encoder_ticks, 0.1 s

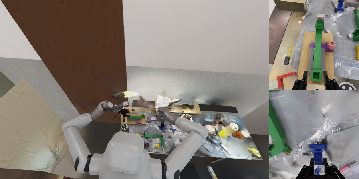R joints 104 44 -130 -94 21 45 60, 418 -308 52, -2 -24 -97, 100 -6 0, 20. L joints -75 44 90 -84 -51 23 -41, 493 48 109, 13 -70 -70, -98 -19 0, 34. Camera -102 -39 1193, 65 4 -76, 8 -100 2
3229,2554,563,984,2285,2562,2736,20,1199,2544,3073,1091,1472,2311,1579,34

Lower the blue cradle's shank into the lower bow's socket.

3236,2554,563,983,2283,2561,2743,7,1199,2544,3073,1091,1472,2311,1579,34
